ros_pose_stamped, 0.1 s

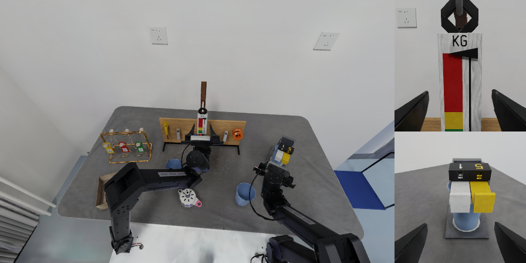R 331 -341 146, 86 -44 -26, -46 -89 0, 69. L 403 11 316, 97 5 22, 5 -100 1, 65. Camera -101 2 845, 67 4 -75, 7 -100 1
right_pose: {position: {x: 0.3312, y: -0.3409, z: 0.1464}, orientation: {x: 0.772, y: -0.187, z: 0.591, w: 0.142}}
right_gripper: {position: 0.0687}
left_pose: {position: {x: 0.4033, y: 0.0114, z: 0.3163}, orientation: {x: -0.624, y: -0.019, z: -0.781, w: 0.017}}
left_gripper: {position: 0.0652}

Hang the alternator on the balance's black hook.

right_pose: {position: {x: 0.3314, y: -0.3406, z: 0.1463}, orientation: {x: 0.772, y: -0.187, z: 0.590, w: 0.143}}
right_gripper: {position: 0.0690}
left_pose: {position: {x: 0.4007, y: 0.0116, z: 0.3154}, orientation: {x: -0.625, y: -0.020, z: -0.780, w: 0.019}}
left_gripper: {position: 0.0651}
